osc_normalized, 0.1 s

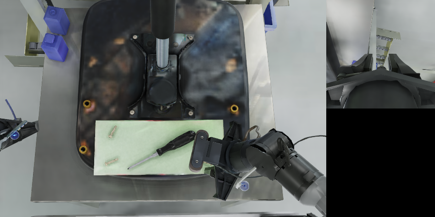R 161 -108 90, 8 32 -94, -96 28 1, 23. L 244 338 130, 48 9 -87, -18 98 0, 24. Camera 27 3 919, 30 0 -95, -2 -100 0

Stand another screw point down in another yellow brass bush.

[0.000, 0.000, -0.012, 0.000, 0.000, 0.000, 0.45, 0.000, 0.000, 0.000, 0.000, 0.000, 0.000, 0.43]
